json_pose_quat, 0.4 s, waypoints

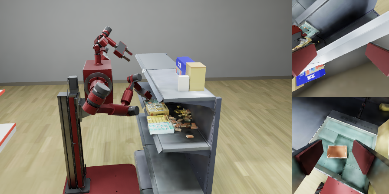R 404 243 46, 60 29 -75, 43 -90 0, 53. L 259 497 371, 77 1 -64, 30 88 37, 92. Camera 82 -1767 818, 13 93 -34, 99 -14 0
{"right": {"position": [0.404, 0.243, 0.046], "rotation": [0.079, -0.911, -0.207, -0.347], "gripper": 0.053}, "left": {"position": [0.259, 0.497, 0.371], "rotation": [0.411, 0.218, 0.879, 0.106], "gripper": 0.092}}

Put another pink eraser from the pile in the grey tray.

{"right": {"position": [0.384, 0.237, 0.084], "rotation": [0.106, -0.854, -0.196, -0.470], "gripper": 0.039}, "left": {"position": [0.259, 0.499, 0.373], "rotation": [0.412, 0.217, 0.879, 0.106]}}
